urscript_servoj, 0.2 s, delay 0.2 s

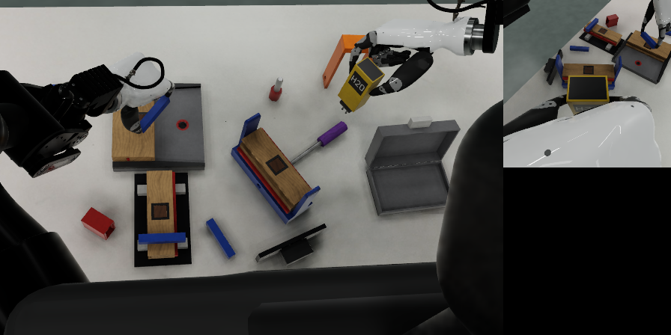R joints 75 -37 0 63 -74 24 32, 434 -120 221, -44 62 -65, 81 58 0, 39, tips -36 116 223, -30 171 204, -40 120 159, -60 125 150, -80 130 142. L joints -87 34 48 -78 85 22 -1, 454 214 80, -4 -24 -97, 79 -60 12, 73, tips 35 98 227, 27 187 204, 41 123 159, 61 128 151, 82 134 144. Camera 5 181 879, 39 -16 -91, -6 -99 14
servoj([1.3034, -0.6489, 0.0054, 1.0926, -1.2855, 0.4139, 0.5602]) # right
rq_move(151) # right
set_thumb([-0.036, 0.116, 0.223]) # right
set_index([-0.030, 0.171, 0.204]) # right
set_middle([-0.040, 0.120, 0.159]) # right
set_ring([-0.060, 0.125, 0.150]) # right
set_little([-0.080, 0.130, 0.142]) # right
servoj([-1.5248, 0.5940, 0.8312, -1.3575, 1.4838, 0.3857, -0.0257]) # left
rq_move(55) # left
set_thumb([0.035, 0.098, 0.227]) # left
set_index([0.027, 0.187, 0.204]) # left
set_middle([0.041, 0.123, 0.159]) # left
set_ring([0.061, 0.128, 0.151]) # left
set_little([0.082, 0.134, 0.144]) # left

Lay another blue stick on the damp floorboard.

rq_move(255) # right
set_thumb([-0.036, 0.115, 0.223]) # right
set_index([-0.030, 0.170, 0.204]) # right
servoj([-1.4745, 0.6743, 0.7206, -1.3753, 1.8658, 0.4924, -0.2836]) # left
rq_move(179) # left
